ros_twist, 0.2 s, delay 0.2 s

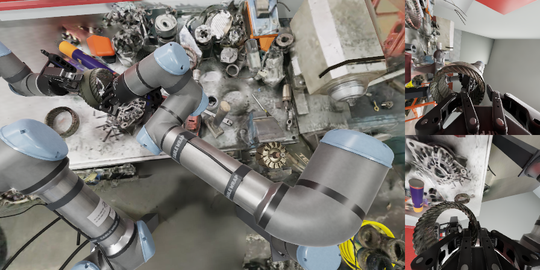R 510 284 289, -10 80 -59, -97 4 22, 16. L 569 307 322, -22 -89 39, 17 36 92, 48. Camera 260 20 922, 20 -6 -98, -9 -99 5

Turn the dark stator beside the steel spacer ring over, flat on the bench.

right_twist: {linear: {x: 0.000, y: -0.002, z: -0.003}, angular: {x: 0.00, y: 0.00, z: 0.00}}
right_gripper: {position: 0.000}
left_twist: {linear: {x: 0.000, y: -0.001, z: 0.003}, angular: {x: 0.00, y: 0.00, z: 0.00}}
left_gripper: {position: 0.000}
